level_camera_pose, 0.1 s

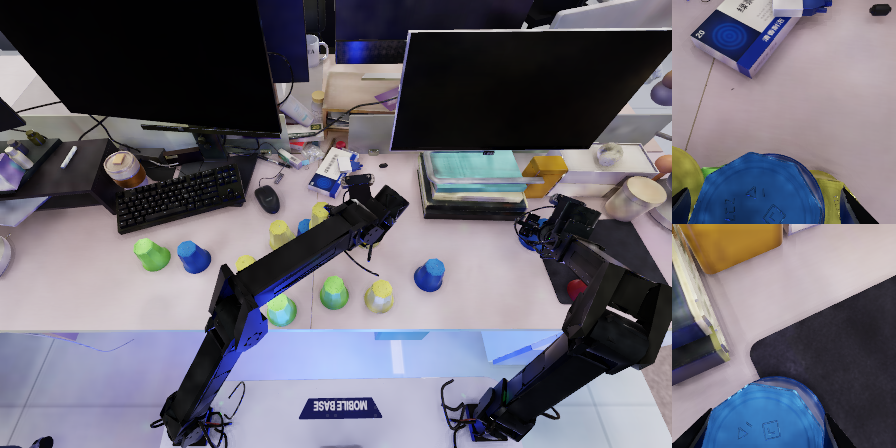R 552 745 444, 33 70 63, 88 0 -47, 53. L 47 670 449, -10 70 70, 99 0 14, 71. Camera 805, 0 85 53, 100 0 0
R638686361533570563588500453053 L512667362490570570599500514071

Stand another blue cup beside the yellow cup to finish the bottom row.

R638685361534570563588500452039 L512666361490570571599500514071
